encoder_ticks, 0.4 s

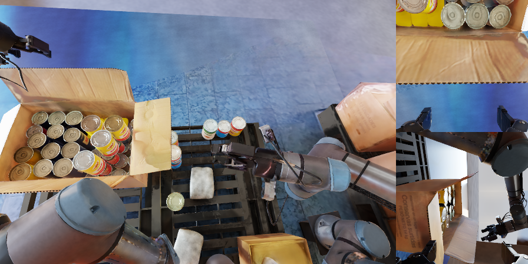R joints 125 -88 116 -195 -57 84, 338 119 618, 38 91 -19, 8 18 98, 88. L joints -62 -115 -49 -85 77 33, 750 626 618, 42 -5 -90, 12 99 0, 87. Camera 208 215 1102, 38 -13 -92, -17 -98 7
3467,1043,3370,-171,1397,3002,88,1344,735,1493,1081,2919,2423,87

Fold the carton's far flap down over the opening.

3467,1043,3370,-171,1397,3002,88,1356,785,1353,1137,2935,2440,88
